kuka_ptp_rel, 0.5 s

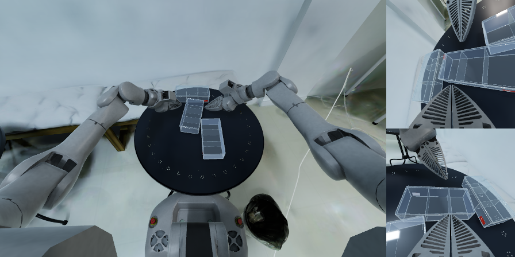R joints -19 -26 -28 -67 -8 -11 63, 636 -56 80, 28 67 -69, 96 -25 15, 0. L joints 31 31 24 -85 27 3 -50, 656 98 83, 52 -52 -68, -82 -9 -56, 0. Base. Head 0 54. Camera 48 24 685, 59 0 -80, 0 -100 1

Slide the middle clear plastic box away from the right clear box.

R: PTP_REL {A1 0.23, A2 -1.93, A3 -2.56, A4 -1.19, A5 3.08, A6 -0.95, A7 -1.47}
L: PTP_REL {A1 0.16, A2 0.04, A3 -0.03, A4 -0.22, A5 -0.06, A6 0.00, A7 0.00}
